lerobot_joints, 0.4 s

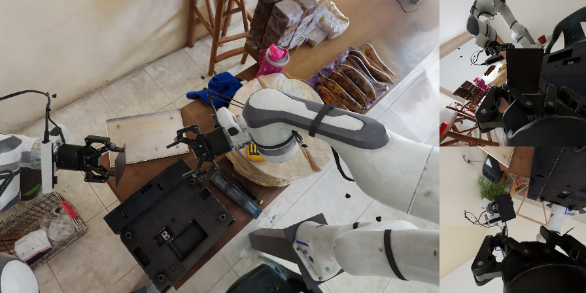R joints -7 -4 40 -134 94 124 -152, 395 81 325, -5 93 -37, -89 -21 -40, 88. L joints -1 24 13 -115 -62 73 7, 460 228 251, -36 -92 -14, -67 36 -65, 77. Camera 224 100 914, 28 -25 -93, -32 -93 15
{"right_j1.pos": -7.0, "right_j2.pos": -4.4, "right_j3.pos": 40.3, "right_j4.pos": -134.0, "right_j5.pos": 93.7, "right_j6.pos": 124.4, "right_j7.pos": -151.9, "right_grip.pos": 100, "left_j1.pos": -0.6, "left_j2.pos": 24.0, "left_j3.pos": 12.6, "left_j4.pos": -115.1, "left_j5.pos": -62.2, "left_j6.pos": 72.6, "left_j7.pos": 6.8, "left_grip.pos": 88}

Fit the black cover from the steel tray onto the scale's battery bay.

{"right_j1.pos": -2.6, "right_j2.pos": 6.7, "right_j3.pos": 43.5, "right_j4.pos": -127.0, "right_j5.pos": 97.2, "right_j6.pos": 134.3, "right_j7.pos": -155.3, "right_grip.pos": 100, "left_j1.pos": 1.1, "left_j2.pos": 21.8, "left_j3.pos": 12.3, "left_j4.pos": -130.1, "left_j5.pos": -75.6, "left_j6.pos": 68.1, "left_j7.pos": 4.9, "left_grip.pos": 42}
